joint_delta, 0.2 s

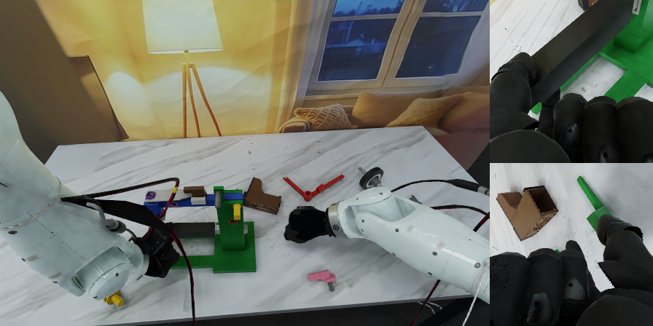R joints -54 -43 30 -82 -120 -30 -32, 477 -160 60, 25 -2 -97, -22 -97 -4, 29, tips 13 -125 204, 25 -151 201, -1 -111 118, 8 -116 107, 22 -114 97. L joints -17 -77 87 -107 147 -17 -20, 458 185 95, 98 -18 -9, -14 -26 -95, 21, tips -5 138 197, -3 162 190, -10 125 107, -2 127 93, 8 125 80. Camera 77 -4 704, 72 -1 -70, -4 -100 -2

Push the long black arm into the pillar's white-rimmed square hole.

R500500500500500500500499t500500500i500500500 L502494491499498498501479t500500500i500500500
